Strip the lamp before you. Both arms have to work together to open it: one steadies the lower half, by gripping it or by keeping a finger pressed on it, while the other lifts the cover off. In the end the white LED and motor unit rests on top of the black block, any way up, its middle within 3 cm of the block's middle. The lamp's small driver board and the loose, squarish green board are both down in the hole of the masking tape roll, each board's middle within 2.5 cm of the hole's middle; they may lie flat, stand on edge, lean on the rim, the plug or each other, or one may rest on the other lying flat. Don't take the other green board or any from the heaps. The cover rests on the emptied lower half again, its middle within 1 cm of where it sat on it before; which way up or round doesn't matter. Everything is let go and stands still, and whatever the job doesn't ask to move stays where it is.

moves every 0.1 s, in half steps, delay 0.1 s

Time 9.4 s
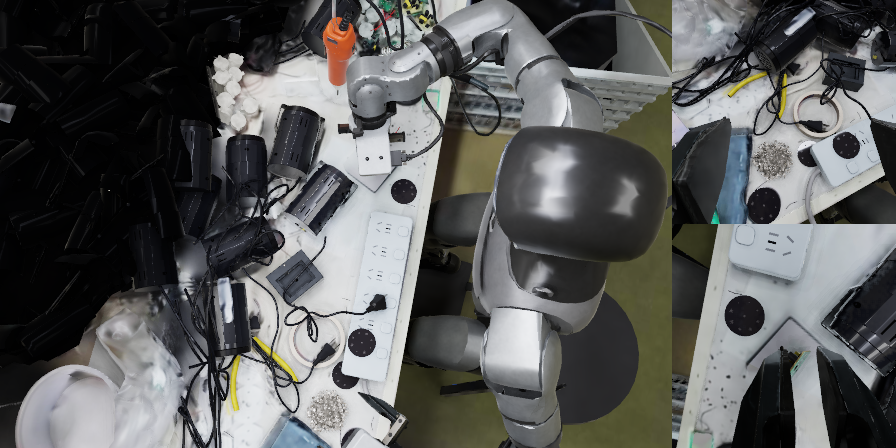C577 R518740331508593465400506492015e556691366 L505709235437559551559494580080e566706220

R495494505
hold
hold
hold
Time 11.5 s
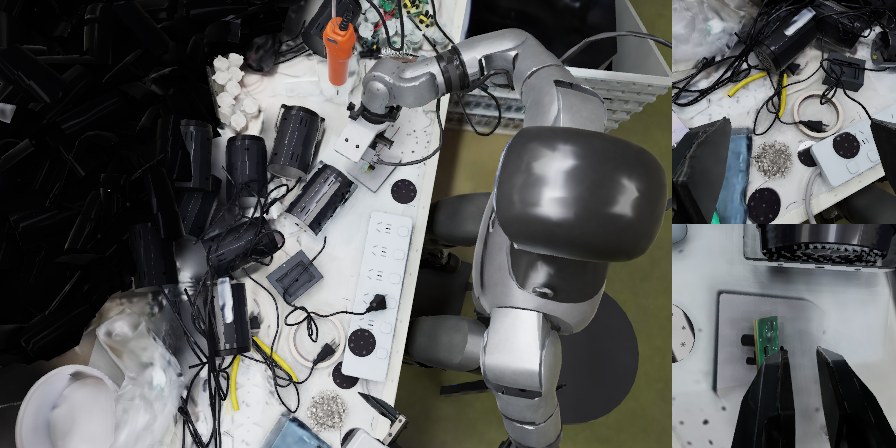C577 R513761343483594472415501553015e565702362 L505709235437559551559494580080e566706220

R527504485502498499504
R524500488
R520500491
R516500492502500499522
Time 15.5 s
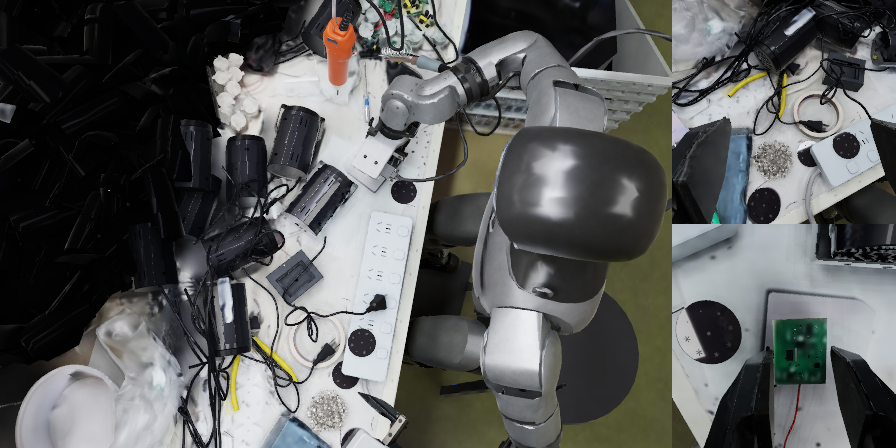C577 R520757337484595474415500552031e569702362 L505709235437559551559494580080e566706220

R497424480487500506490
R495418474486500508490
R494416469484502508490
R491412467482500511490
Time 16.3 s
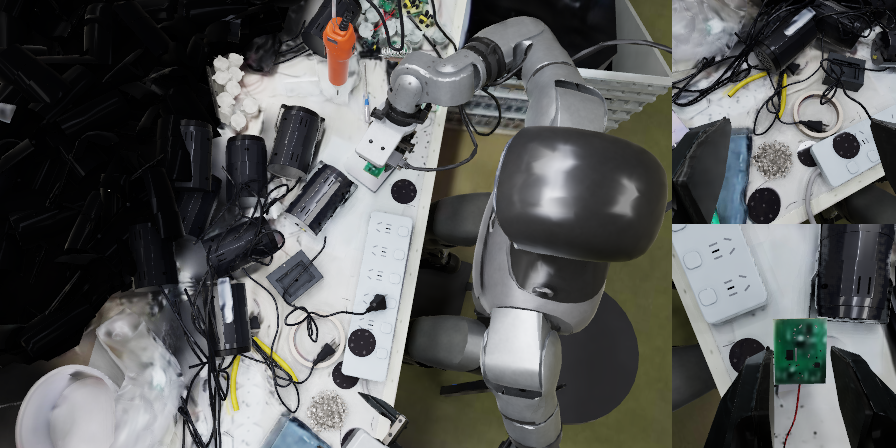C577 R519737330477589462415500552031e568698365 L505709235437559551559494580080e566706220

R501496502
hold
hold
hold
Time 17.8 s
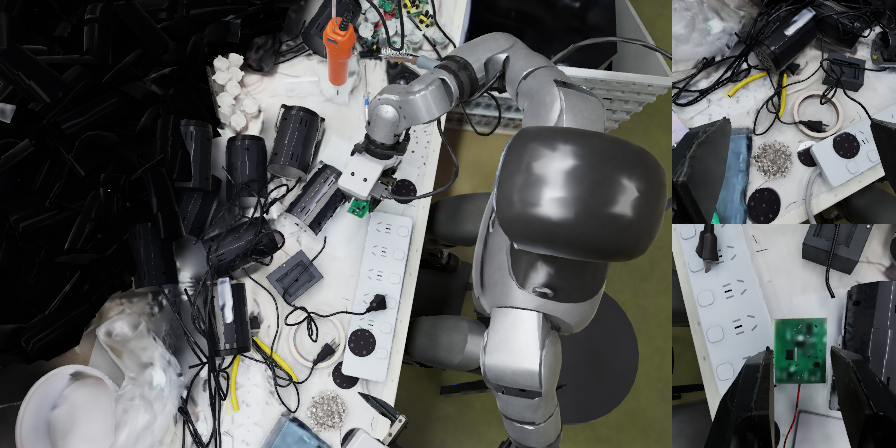C577 R511740308480578441411511543031e556702359 L505709235437559551559494580080e566706220

R487516359468492490490e433510451
R494514359472494489490e432504448
R498516366478500487490e433498441
R501520378486504487490e436492438
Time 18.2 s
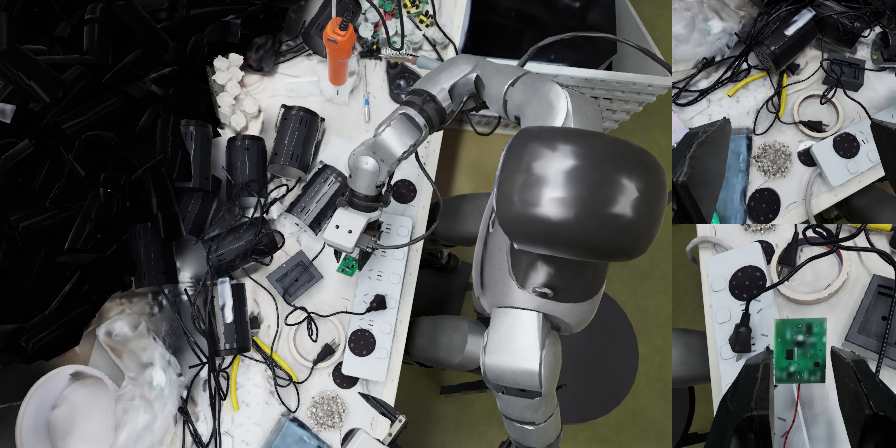C577 R508741284486568428409520537031e544703350 L505709235437559551559494580080e566706220

R500526390496510486490e439486433
R496532408505514488490e444480430
R491536426512518491490e451476430
R484542448519522495490e459474432
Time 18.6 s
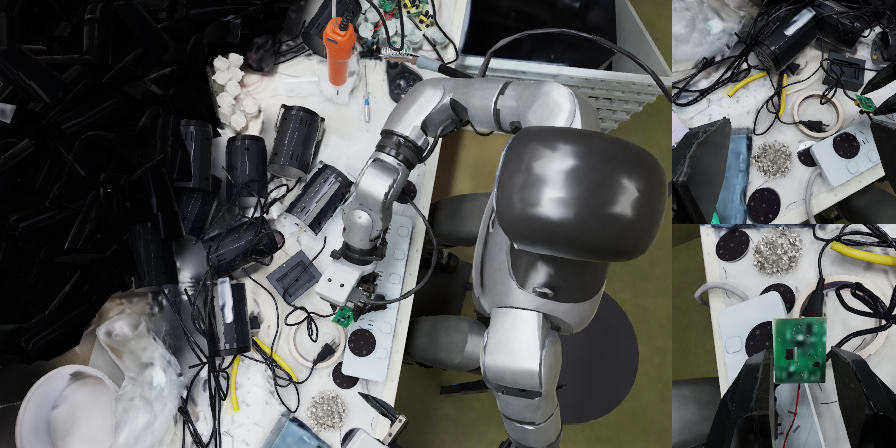C577 R506746267484570430413523543031e534700338 L505709235437559551559494580080e566706220

R477542467523524502490e467474436
R471538483526526505490e474474441
R465532495527528509490e479476445
R463526501525526510490e485478452
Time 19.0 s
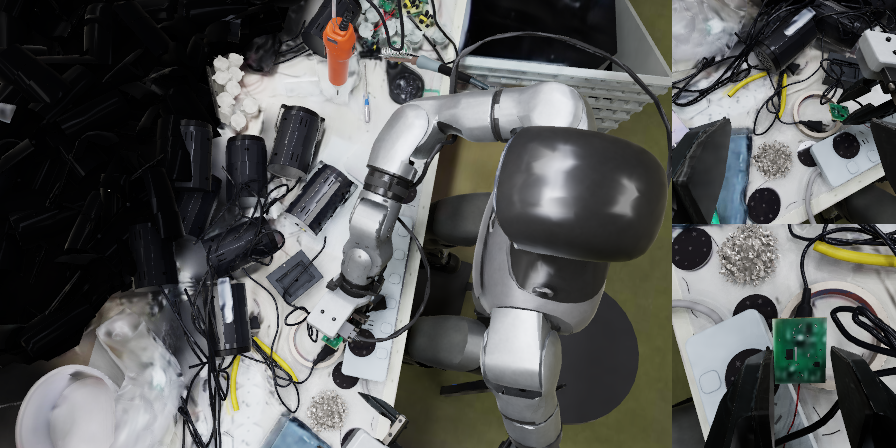C577 R501751263473579445419512557031e529696328 L505709235437559551559494580080e566706220

R465518507521522511490e490482461
R470512510515518510490e494486470
R479506508510512508490e497490482
R490502503505506505490e499496490
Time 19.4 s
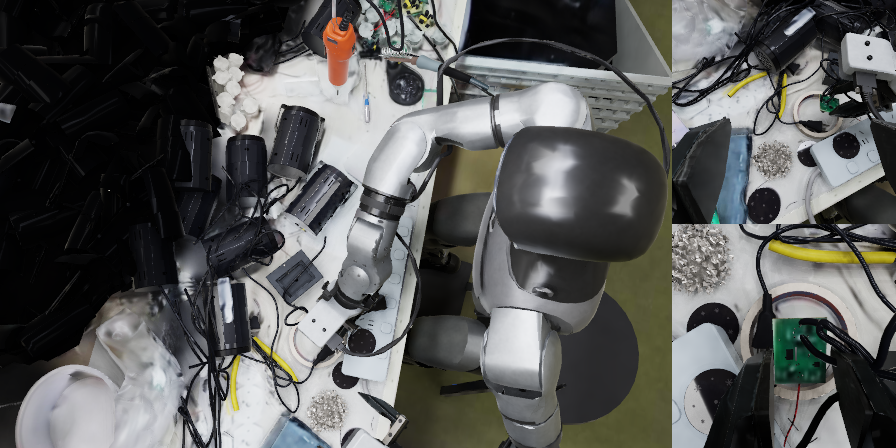C577 R496754264463582456425502566031e527693323 L505709235437559551559494580080e566706220

R495500497
R497498497
R497498497
R497498497
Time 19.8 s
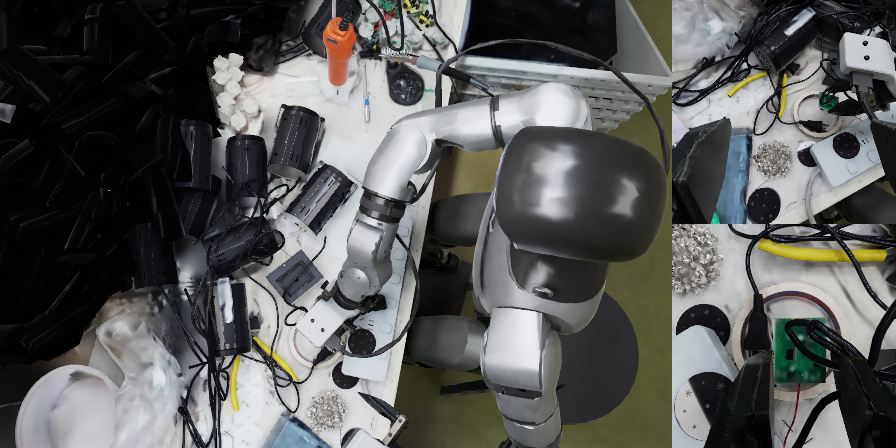C577 R496754264462582457426501567031e527693322 L505709235437559551559494580080e566706220

R497498497
hold
hold
hold
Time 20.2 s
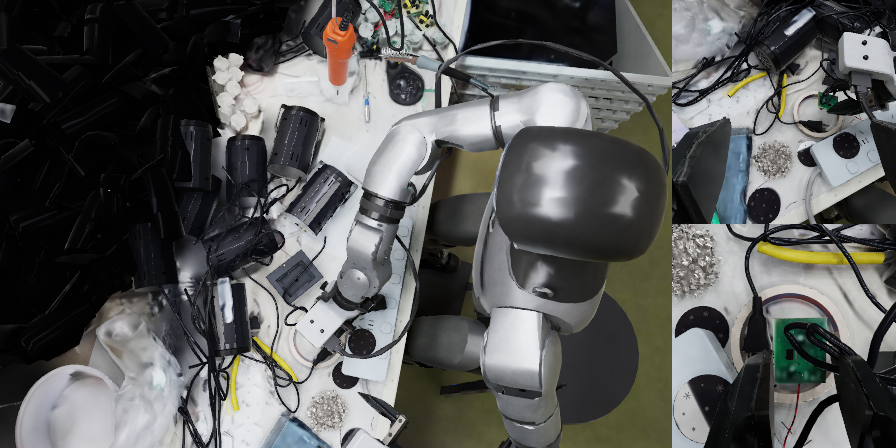C577 R496754264461582458426500567031e527693320 L505709235437559551559494580080e566706220

hold
R491510490502500499490
R485518481503500497490
R483520484
R484522500
R489524507506502498490
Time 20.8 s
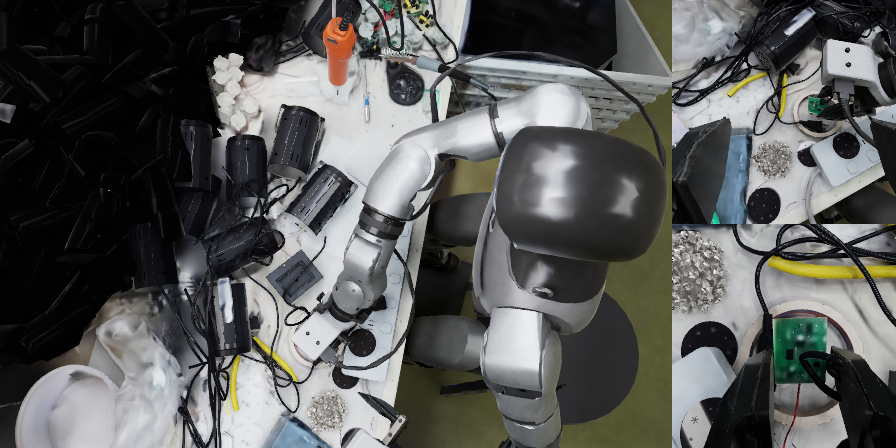C577 R494756261463583458426501567031e528693315 L505709235437559551559494580080e566706220

R495524503
R499522502
R497522505
R497514505
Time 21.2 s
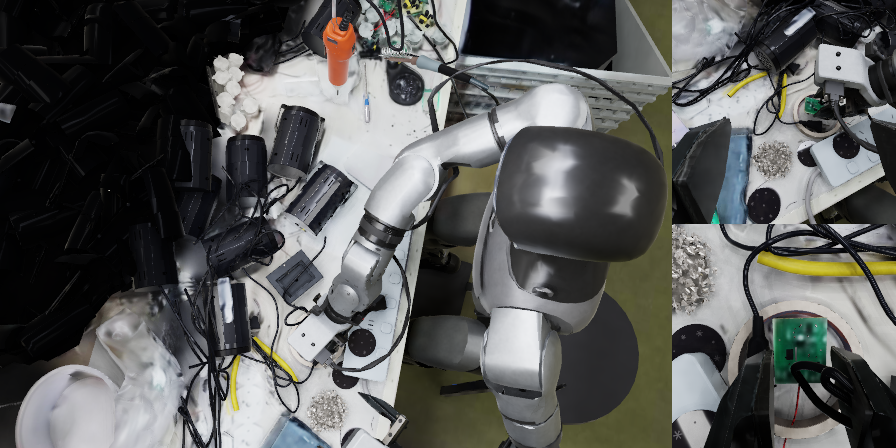C577 R493759260463584459426500568031e530694312 L505709235437559551559494580080e566706220

R499514504
R503514503
R500518506
R503516503
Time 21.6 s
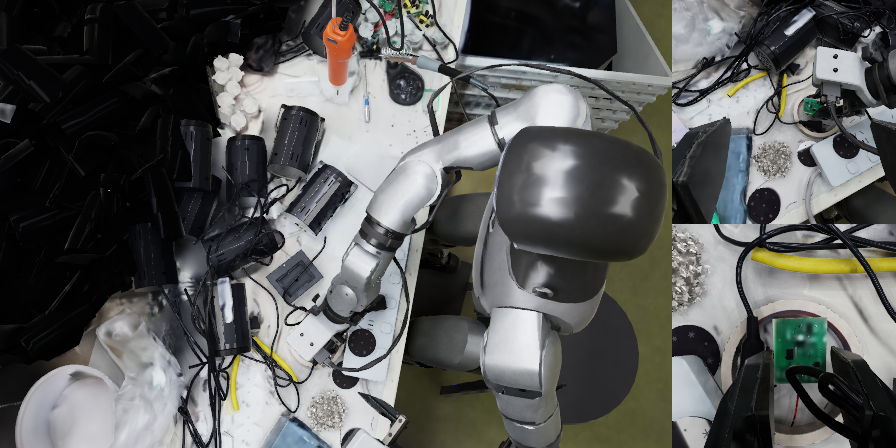C577 R493761260463584459427500568031e530695311 L505709235437559551559494580080e566706220

R502512506
R502508506
R503506503502498499514
R503506505502498499506
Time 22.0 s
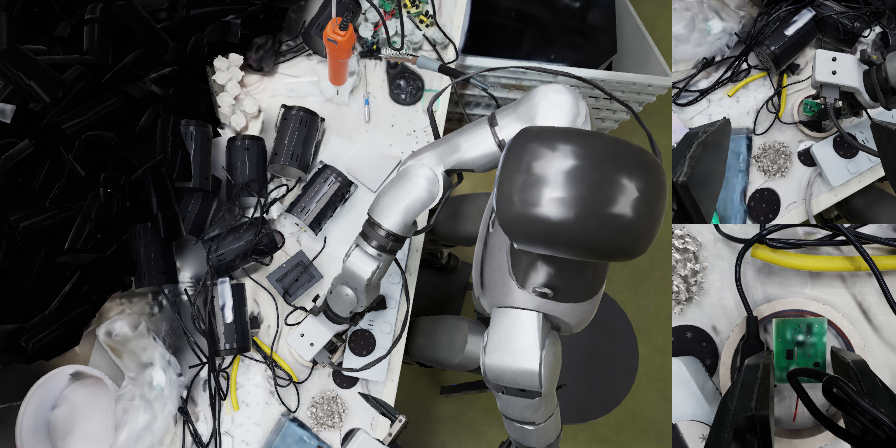C577 R492762260463583459427500568033e531695310 L505709235437559551559494580080e566706220

R503506503
R503504503
R501504504
hold
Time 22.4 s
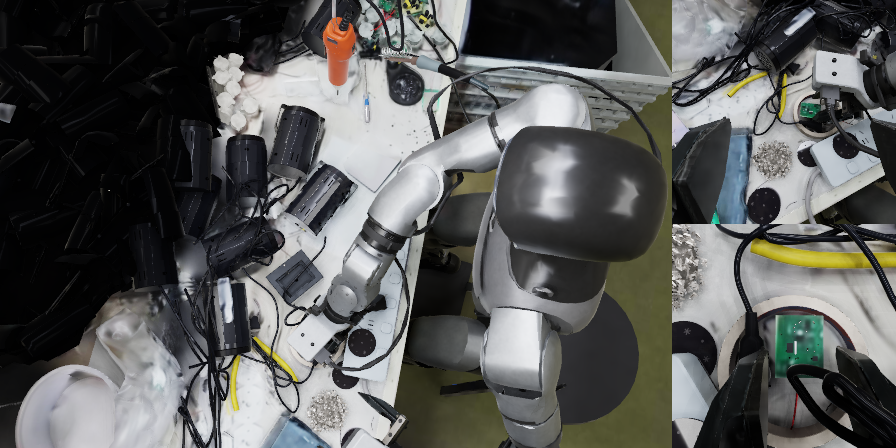C577 R493762261463584460426500567037e531696310 L505709235437559551559494580080e566706220

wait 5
R500494500 L499506511498506501500
R500490500 L495510522496510499500
R503486497 L494514531494514500500
R499482498 L494514533492516500500
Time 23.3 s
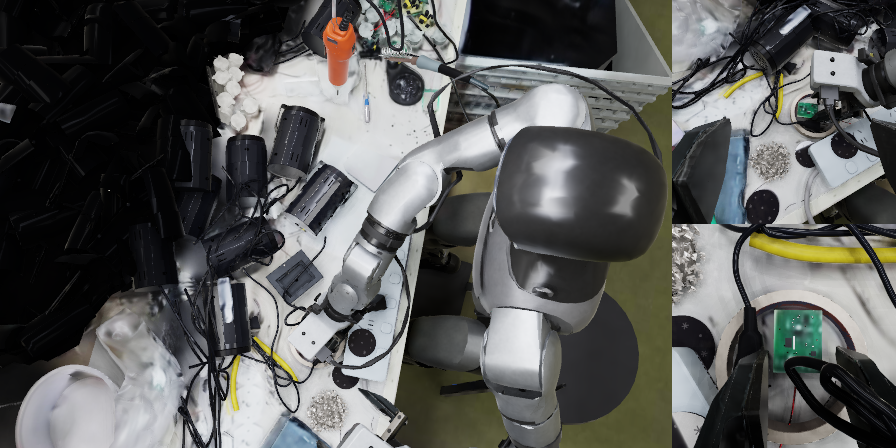C577 R493762261463584460426499567037e530695312 L504711238440560552563495578080e566706220

R503482497 L494516533492516500500e502488491
R501484498 L493512529492514500500e501484489
R502482501 L495512536494516500500
R502478506 L495512535494516502500
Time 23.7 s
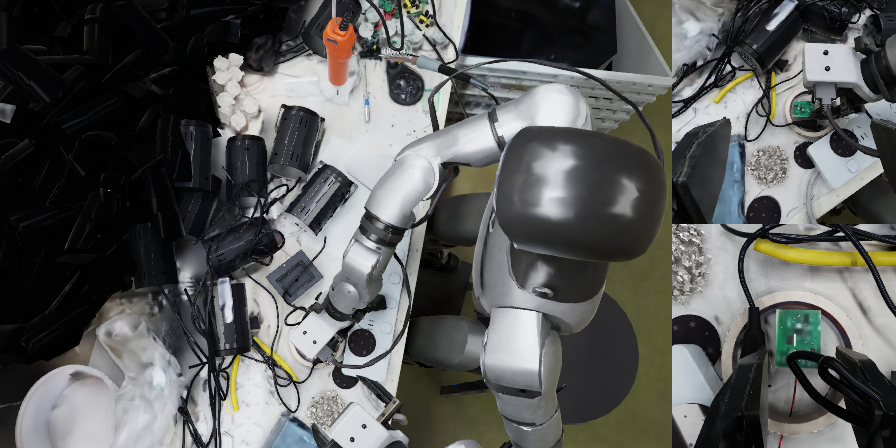C577 R494760262463584460425499567037e529694314 L503713242444563554568499573080e565704219

R504472507 L495514535494518502500
R507472504 L495514535494518502500
R507472504496500499500 L493514535492516500500
R506476500 L495512528494514500500
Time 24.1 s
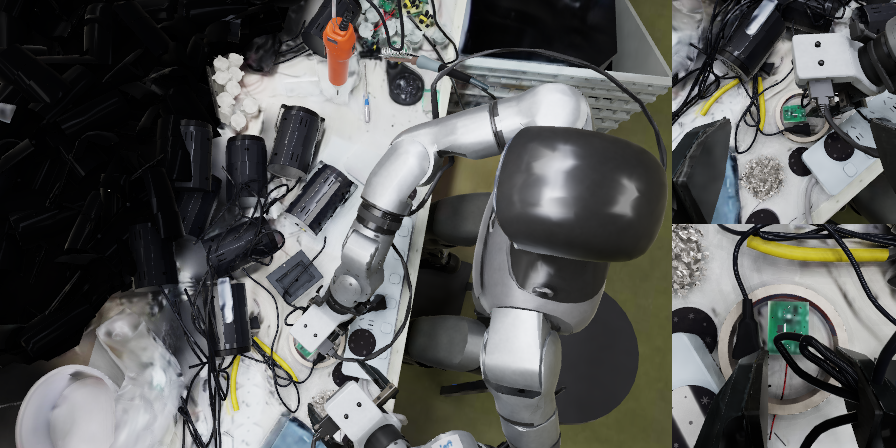C577 R494756264464584460425499567037e527692319 L502716248449565557575501566080e563704218

R504476507494500502507 L496510524494512500500
R504474514494500502507 L495510520494510502500
R505472519494500502505 L493508520492510502500e489488490
R508472516492500500500e501502541 L493510520494510502500e489486490
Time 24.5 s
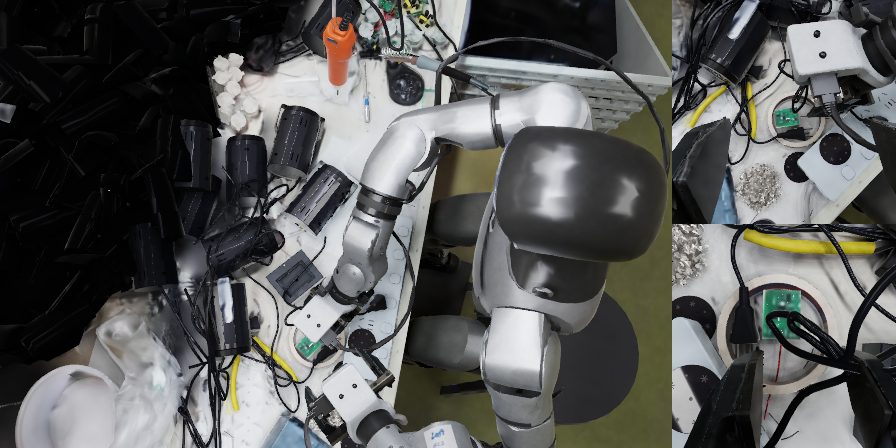C577 R495754269463584460425499567043e527692325 L501718251453567557579504561080e560703217

R510472514492498500500e504504540 L496508526496514501500
R507472517492498502500 L496510526498512501500
R505470517495498503500 L494508524496512501500
R504474514495498503500 L495508520496510499500
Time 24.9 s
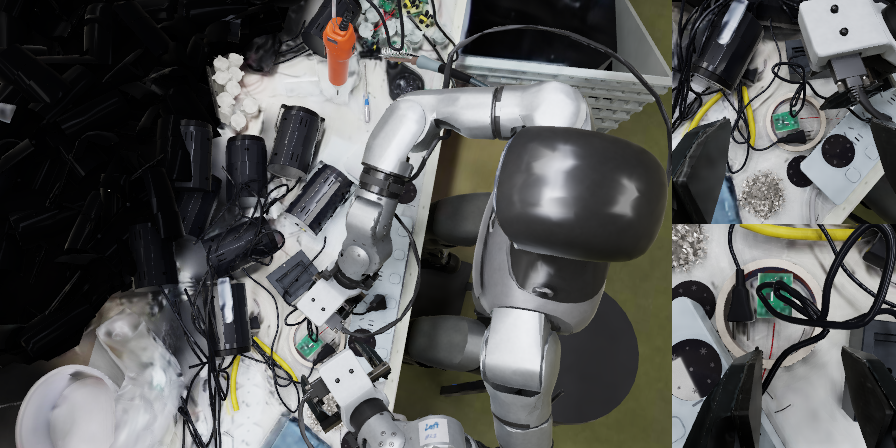C577 R497751273464583457425501566043e527692332 L501719255457569558583505555080e558702216

R506476513495498503507 L495508520496510499500
R505478517494498502507 L495510520496510499500
R502476522492500502505 L495510522496510501500
R501474520492500502500 L495510520496510501500
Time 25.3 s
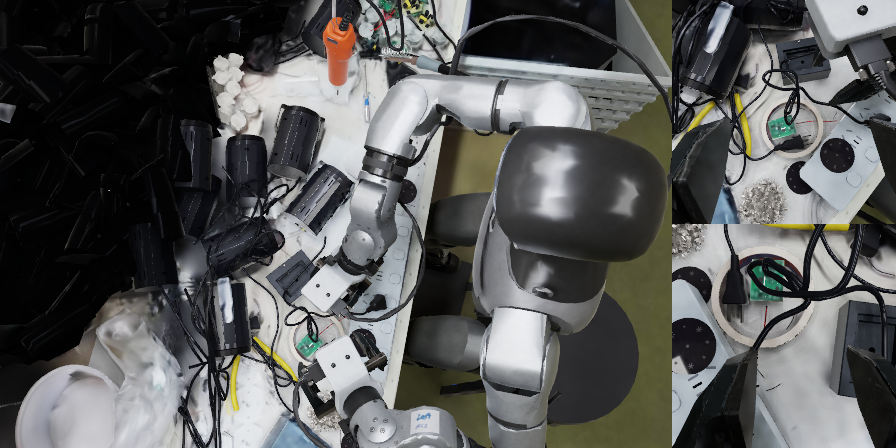C577 R498749278463582456425501566050e528690338 L500721259461571559587506550080e554701215

R503474518490498503500 L495510520494510502500e481484492
R501474518491498504500 L493508520494512502500e477482492
R501476520493498504500 L496508524496512499500
R500476515493498504500 L495506522498510501500
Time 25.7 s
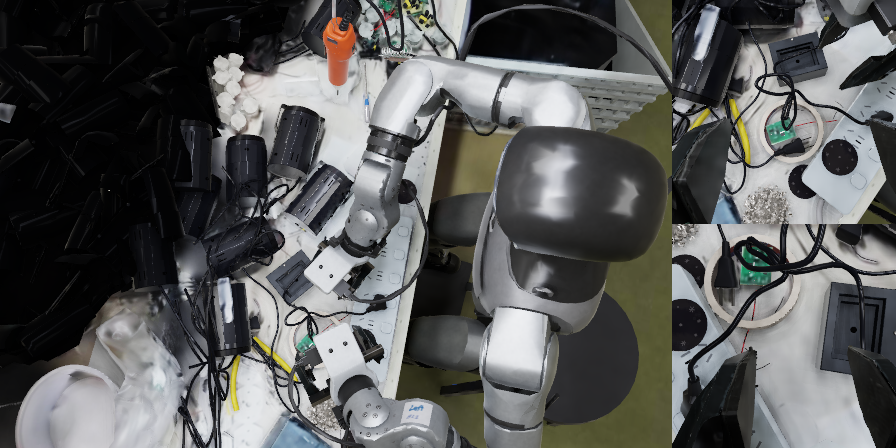C577 R499747284463581454424502565050e530689344 L499723262465573559590508544080e551699214

R498480515493498504507 L495508520498510501500
R495482520493500504507 L495508520496510499500
R494484524493500504500 L493508520496510501500
R494486524492498502500 L493510520494510502500
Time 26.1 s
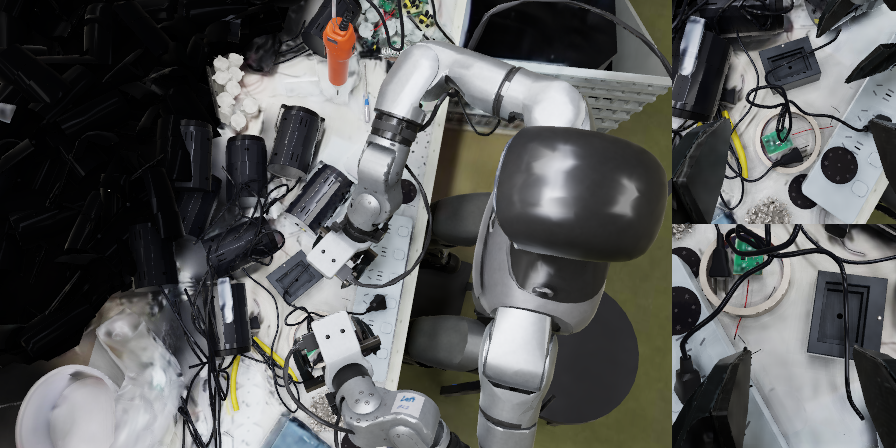C577 R500746288463580453424503565057e532687349 L499724266469574559592509537080e547698215

R496488524493498504500 L495510520496510499500e475486498
R495488526495498503500 L493508520494510502500e471482499
R495486526495498503500 L495508522496510499500
R495486522495498503500 L495506522498510501500
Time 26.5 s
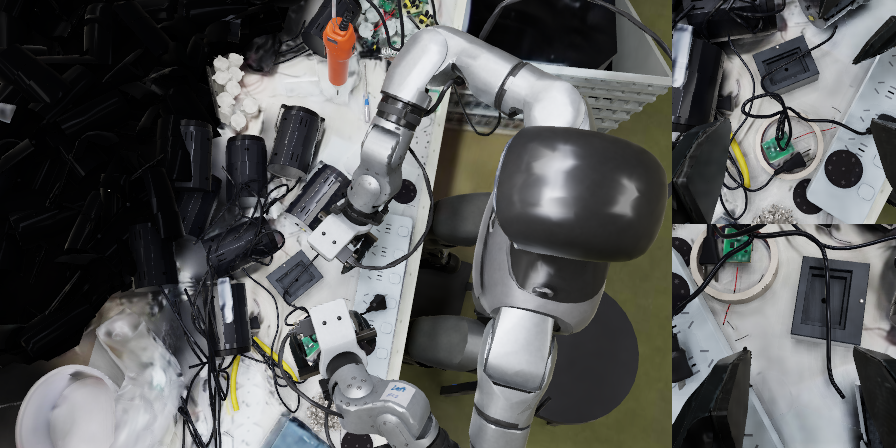C577 R500745294463579451423504564057e534686353 L498726269472576558594510532080e542696215

R495488522495500503508 L495506520498510501500
R494490522495500503508 L494508518496510501500
R491492527495500503505 L491506521494510502500
R491492527493498504500 L491508519494510502500
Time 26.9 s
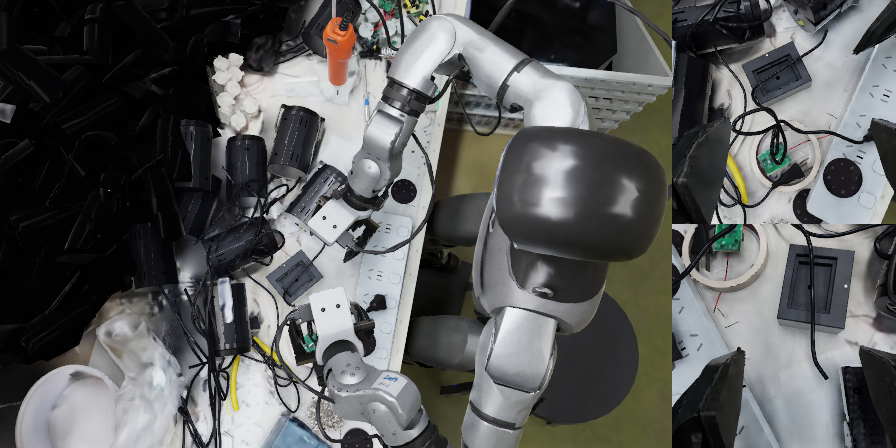C577 R500745299463578449423505564064e537685357 L498728273477578559596510525080e538696216

R491492529495498503500 L492510517494510502500
R490490532495500505500 L491510515494510502500
R490490532495500505500 L489506520495510503500
R491492527495500505500 L490506517495508503500
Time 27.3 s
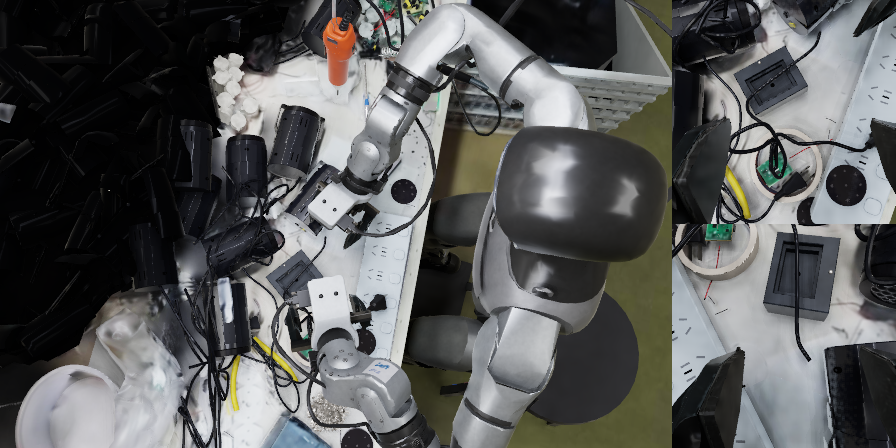C577 R500745305463577447423506563064e540684360 L497730277481579558598510518080e534696218

R488492526495500503511 L492506517494508502500
R489492528497500503511 L490508517494508502500
R488492532497500505506 L489506520495510503500
R490492534497500505500 L491508519495510503500
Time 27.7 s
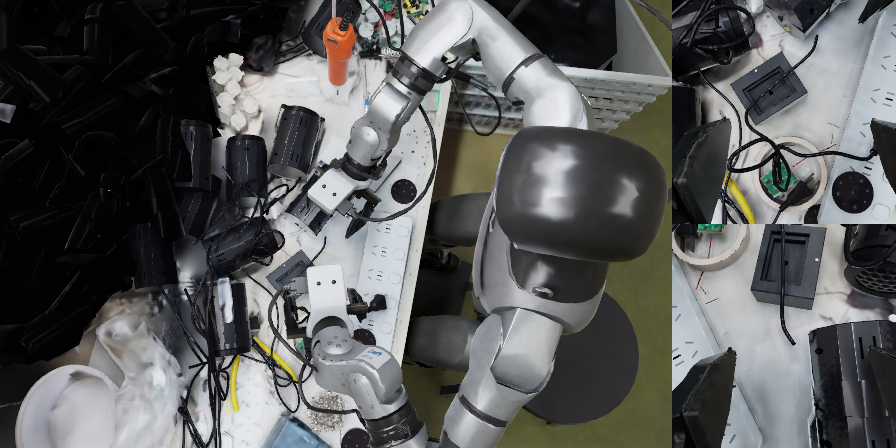C577 R499745310464576446422507562074e543683362 L497731280485581556599510513080e529696220

R488492534495500505500 L489506520495510503500
R488490534495500505500 L487504522495512503500
R488492534495500505500 L487504522495512503500
R489492530 L490504517497510503500
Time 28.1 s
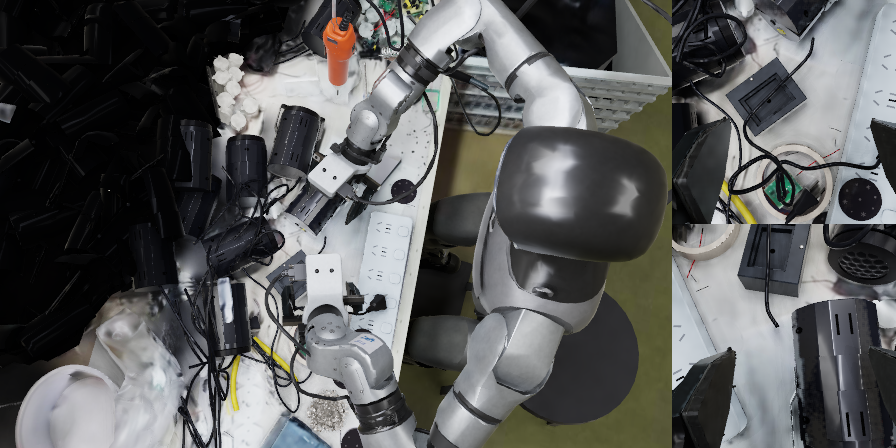C577 R499745315463574444422508562074e545682364 L496733283489583554599510505080e526696223

R491498529 L491504519497510503500
R494502531 L487504522497510505500
R494506533497502503500 L484502527495512505500
R494506533 L486504526495512505500
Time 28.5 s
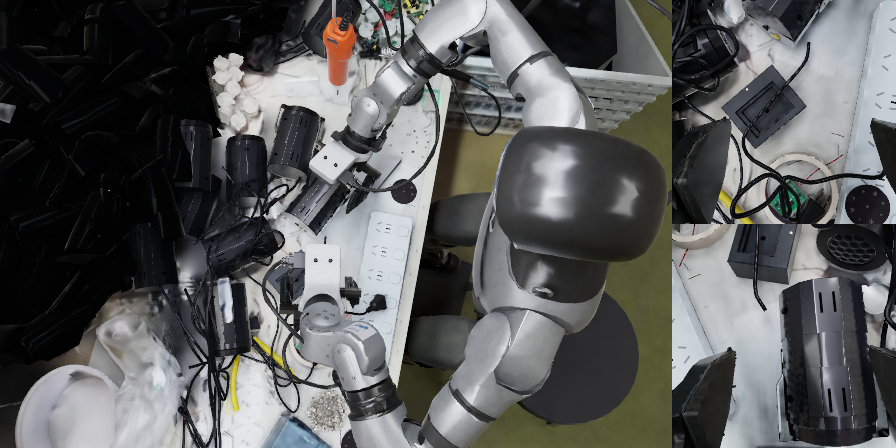C577 R500747320464574443422509561074e547682365 L496735286492585553600510499080e522696226

R495506535 L486504526495512503500
R495506536499500504500 L486504524495512503500
R495506535 L486502524495512505500
R492500525 L484504527495512505500
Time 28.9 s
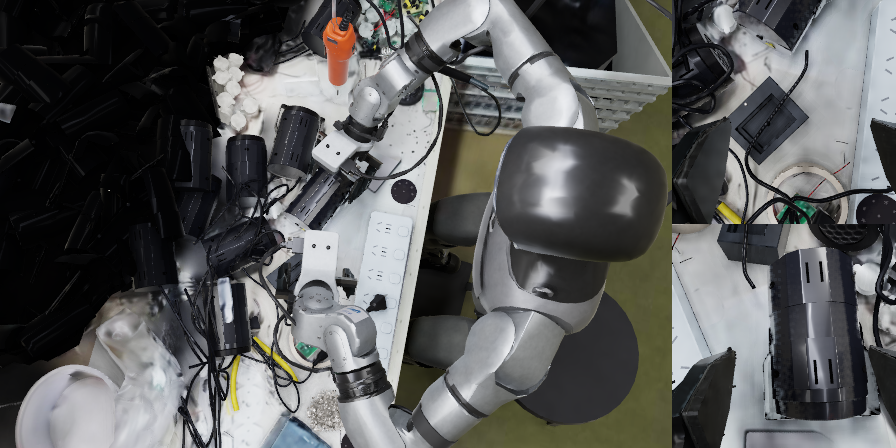C577 R500749325464573442421509561074e549684366 L495737290497587550599509491080e518697231

R491496515 L483504531495514505500
R491492506 L482504534495516505500
R491492506 L483506531493516506500
R491492506 L484506533493516506500
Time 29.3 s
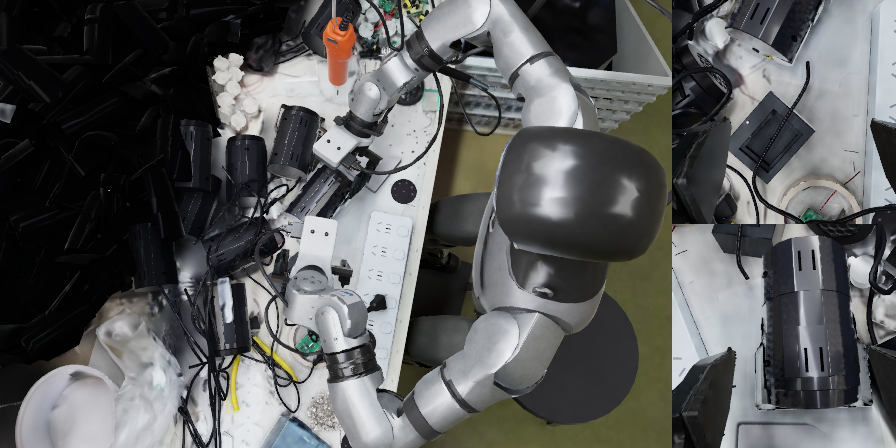C577 R500750326464573442421509560074e549684366 L494740295501588547598508482080e515697236

R491494506 L484502527495512505500
R493494504 L482500527497512505500
R492494502 L481500530497512505500
R496496499 L481500536495516505500
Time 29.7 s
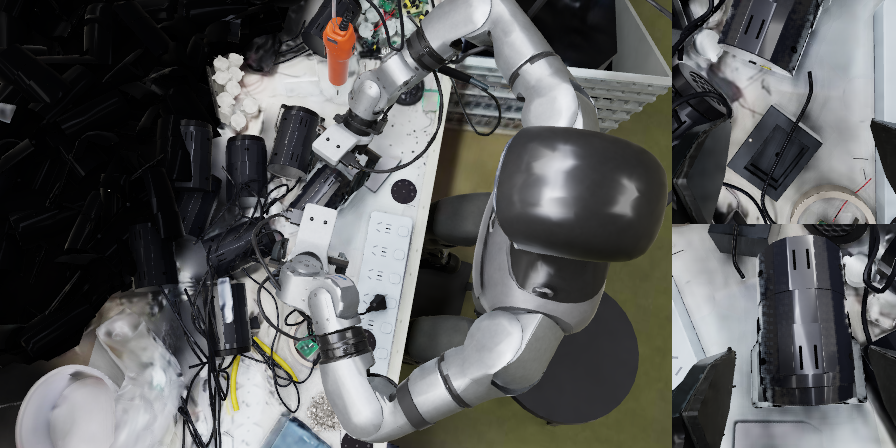C577 R500749327463572442421508561074e550684366 L494743299505590543597507475080e512697241

L481502536495516505500
L480502534495516505500
L482500532496514507500
L482502525498510507500
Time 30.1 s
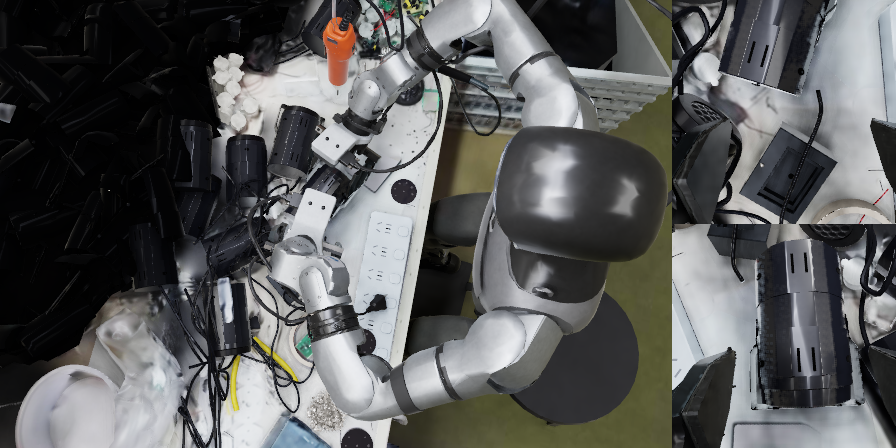C577 R499749327462572442421508561074e550684366 L492745304509592539594505466080e510697247

L482504519500506506500
L482504517502504506500
L484502517502504508500
L484500519502504508500
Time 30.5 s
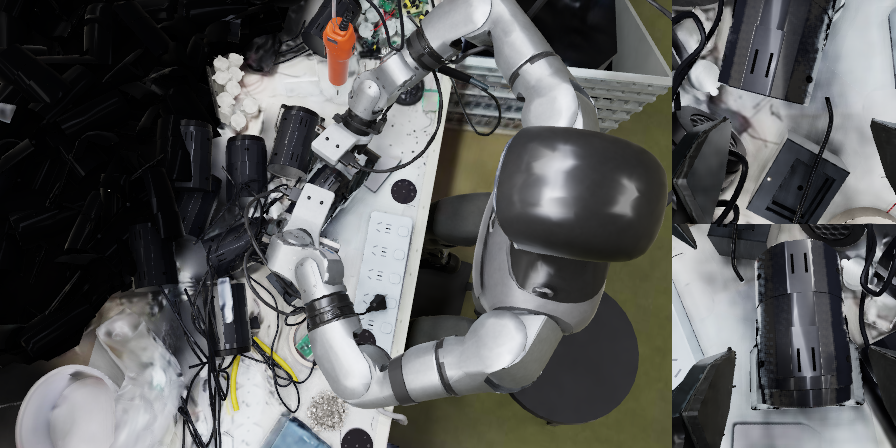C577 R500749327462572442421508561074e550684366 L492749306510592537593505464080e510697251

L484500517502504506500
L486498516502502506500
L485496514502502506500
L486494516504502507500
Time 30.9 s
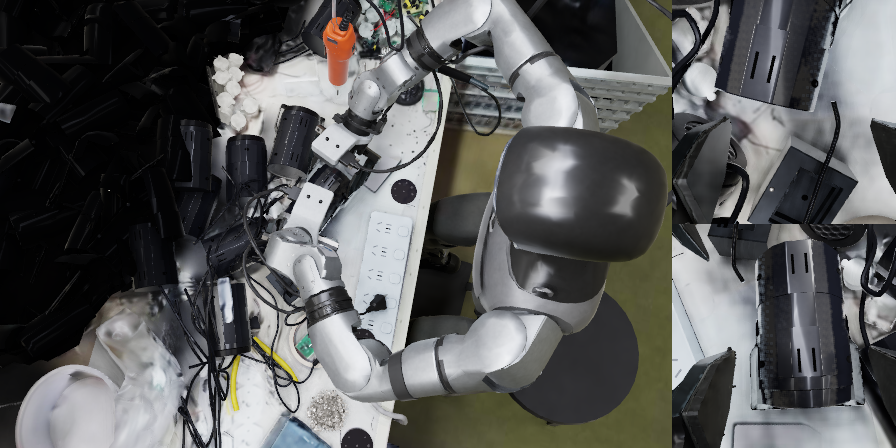C577 R500749327463572442421508561074e550684366 L491751306510593536593504463080e510698252

L486494516504504507500
L486494516504504507500
L488492516502504506500
L488492516502502506500
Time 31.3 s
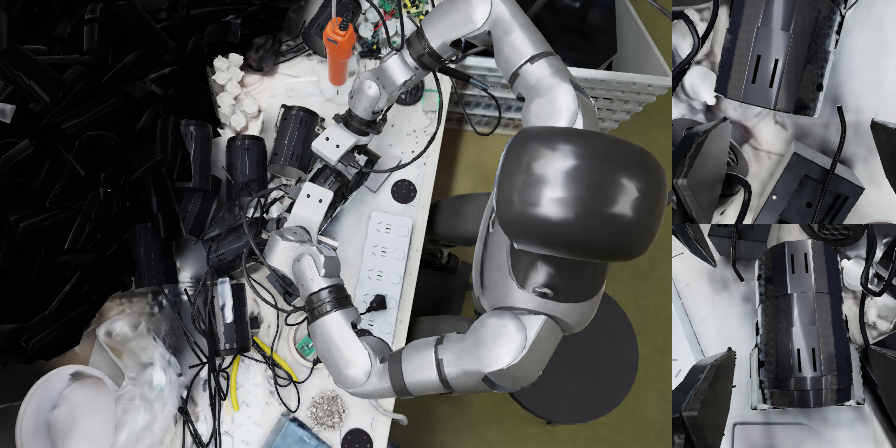C577 R500749327462572442421508561074e550684366 L491753307510593536592505462080e510699253

L487492514502502506500
L485490514504502507500
L485490514504502507500
L486492516504504507500
